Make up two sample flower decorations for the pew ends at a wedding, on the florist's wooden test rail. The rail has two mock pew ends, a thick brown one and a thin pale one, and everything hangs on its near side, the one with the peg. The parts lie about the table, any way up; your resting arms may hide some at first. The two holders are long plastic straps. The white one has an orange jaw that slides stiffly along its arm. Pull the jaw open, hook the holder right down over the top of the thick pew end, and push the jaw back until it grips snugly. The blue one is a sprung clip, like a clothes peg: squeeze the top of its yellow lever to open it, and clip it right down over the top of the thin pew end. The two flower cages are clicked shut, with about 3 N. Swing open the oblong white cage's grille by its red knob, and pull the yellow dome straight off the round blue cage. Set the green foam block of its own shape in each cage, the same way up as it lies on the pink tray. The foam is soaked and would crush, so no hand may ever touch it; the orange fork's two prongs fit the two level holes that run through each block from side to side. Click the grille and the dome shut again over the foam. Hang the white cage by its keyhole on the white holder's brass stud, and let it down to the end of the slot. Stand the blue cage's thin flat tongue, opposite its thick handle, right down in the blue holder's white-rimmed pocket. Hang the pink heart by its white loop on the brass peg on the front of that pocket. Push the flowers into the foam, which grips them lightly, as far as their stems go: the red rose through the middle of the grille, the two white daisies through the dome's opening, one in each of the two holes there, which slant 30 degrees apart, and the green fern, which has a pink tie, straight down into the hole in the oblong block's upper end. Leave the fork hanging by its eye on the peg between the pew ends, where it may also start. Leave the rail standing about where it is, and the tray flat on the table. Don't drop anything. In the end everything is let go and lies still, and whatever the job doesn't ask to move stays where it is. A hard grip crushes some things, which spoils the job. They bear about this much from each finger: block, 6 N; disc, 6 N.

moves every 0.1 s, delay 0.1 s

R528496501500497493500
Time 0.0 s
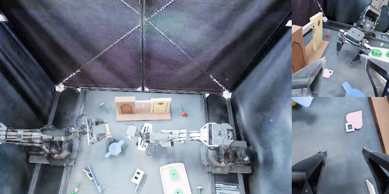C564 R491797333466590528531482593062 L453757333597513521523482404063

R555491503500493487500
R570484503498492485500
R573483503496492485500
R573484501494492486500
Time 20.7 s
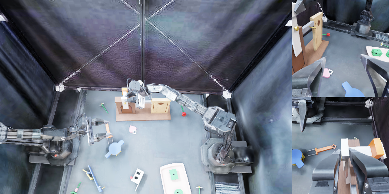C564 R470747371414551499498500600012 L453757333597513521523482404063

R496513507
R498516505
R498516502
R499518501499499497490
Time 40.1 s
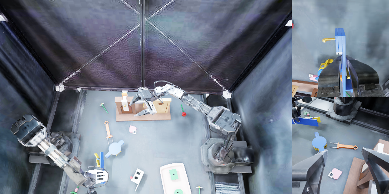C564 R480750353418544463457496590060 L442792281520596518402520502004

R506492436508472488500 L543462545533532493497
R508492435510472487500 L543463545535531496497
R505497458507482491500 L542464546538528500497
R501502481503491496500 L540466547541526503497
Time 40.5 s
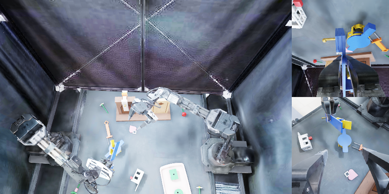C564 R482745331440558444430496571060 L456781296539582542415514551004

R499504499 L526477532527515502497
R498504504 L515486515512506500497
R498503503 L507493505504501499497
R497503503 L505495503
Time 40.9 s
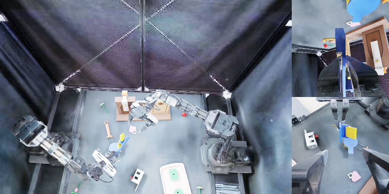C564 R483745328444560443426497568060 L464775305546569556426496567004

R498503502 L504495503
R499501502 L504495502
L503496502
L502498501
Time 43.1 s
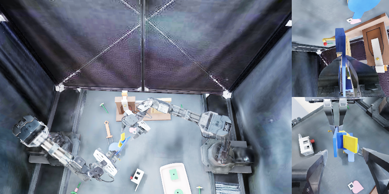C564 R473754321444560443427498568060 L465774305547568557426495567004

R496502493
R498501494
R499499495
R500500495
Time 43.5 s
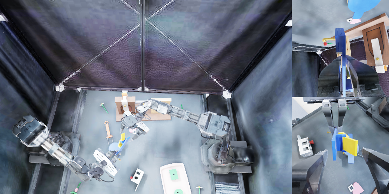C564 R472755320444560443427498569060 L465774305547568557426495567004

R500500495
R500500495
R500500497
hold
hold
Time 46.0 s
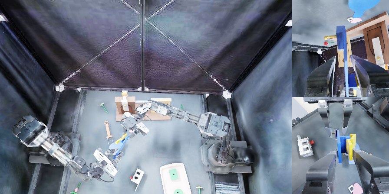C564 R472756319445561443427497568023 L466774305548567557426495568026

hold
R500498501
R499499500
hold
hold
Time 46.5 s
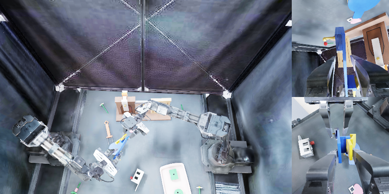C564 R472755318444560443427497568023 L465774305547568557426495567026

hold
L487484485
L475468470
L481471471
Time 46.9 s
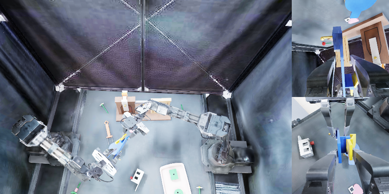C564 R472755318444560443427497568023 L463771304546568558425495566026

L492485482
L500496495
L502497497
L502497497
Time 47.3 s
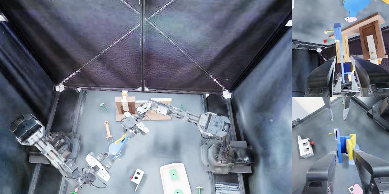C564 R472755318444560443427497568023 L458766299547568557426495567026

L503498497
L502499499
hold
hold
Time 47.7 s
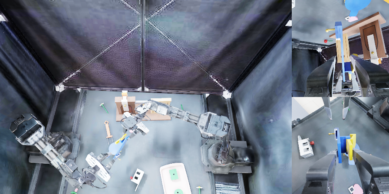C564 R472755318444560443427497568023 L459765298547568557426495567026

hold
R517489520504505495490 L500480500495500494500
R532478539507509490490 L499459500489501488500
R544472554511514487490 L499444500486501484500
R548473557512516486490 L500439499484500483500
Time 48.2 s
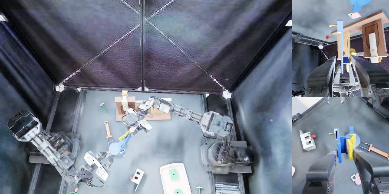C564 R478753326447568449432502573023 L459757298553568551426507567026

R548478554512517484490 L500461499490500489500
R547480552512518483490 L499482500495500495500
R547480552513520483490 L500497499
R548480553513522483490
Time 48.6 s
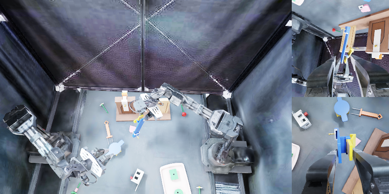C564 R496747345455584469451506587023 L459745298560567544428523565026

R549480553513525483490
R549481552512527483490
R545486551511526484490
R542491550510526485490
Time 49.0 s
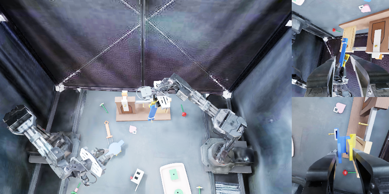C564 R513742362470595491482503598023 L459744298560567543428523565026

R527506537507517489490
R514522525504507493490
R504520513501502497490
R501514506
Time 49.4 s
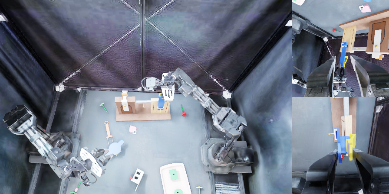C564 R522743373480598502501498600023 L459744298561567543428523565026

R502507503
R502506502
R503506502
R502506502
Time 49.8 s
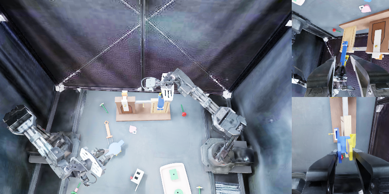C564 R522745374480598502501498600023 L459744298561567543428523565026

R502505502
R501502501
hold
hold
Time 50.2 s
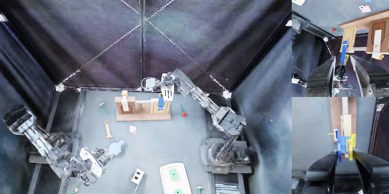C564 R522746374481598502501498600023 L459744298561567543428523565026

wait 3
R501501502
R501502505
R501502505
R500502506
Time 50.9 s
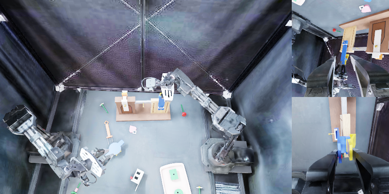C564 R523746375482598502501498600023 L459744298561567543428523565026

R499501506501499501490
R499501505
R499500501
R499500499501500502490
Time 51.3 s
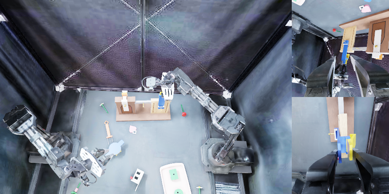C564 R523747377481598503500497600023 L459744298561567543428523565026

R499503498
R499503498
R500499498
R500499497
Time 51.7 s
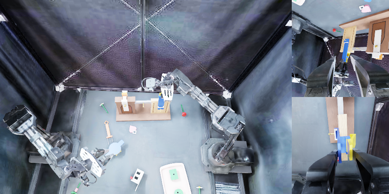C564 R523751378481598503501498600023 L459744298561567543428523565026

R500499498
R500499498
R500499498
R500499498
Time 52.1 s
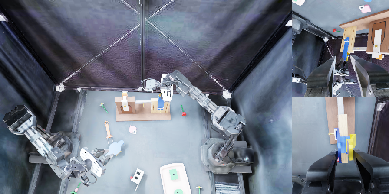C564 R523754378481598502500498600023 L459744298561567543428523565026

R500499498
R500498499
R500499499
R500498499
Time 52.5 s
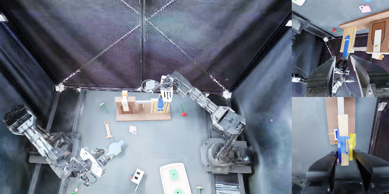C564 R523756378481598502500498600023 L459744298561567543428523565026

R500498499
R500499499501500501490
R500500499
R500503499500500500490
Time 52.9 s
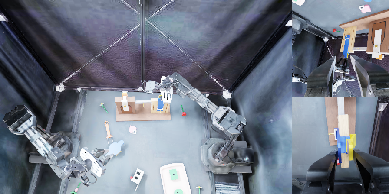C564 R523758378481598503500497600023 L459744298561567543428523565026

R500500500
R500500500
hold
hold
R501500501500500500540
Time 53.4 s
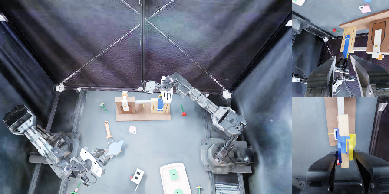C564 R523758378481598503500497600023 L459744298561567543428523565026

R501501500500500500540
R500501500500500500532
R499499499500500500513
hold
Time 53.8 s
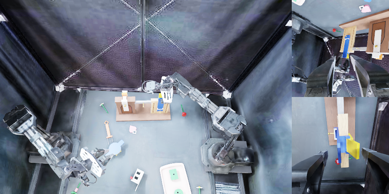C564 R523758378481598503500497600061 L459744298561567543428523565026

hold
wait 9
R499478498502498502500
R498459496504495503500
R486454487511481505500
